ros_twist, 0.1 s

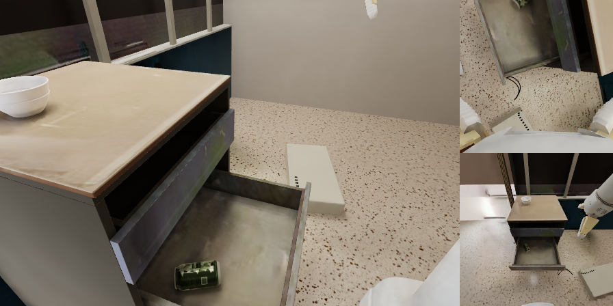R 431 -228 200, 33 15 -93, 91 -31 27, 172. Camera 444 463 242, 25 -80 -55, -95 -30 0

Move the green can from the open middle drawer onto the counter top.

twist: {linear: {x: 0.023, y: 0.035, z: -0.072}, angular: {x: 0.01, y: 0.00, z: -0.08}}
gripper: {position: 0.165}
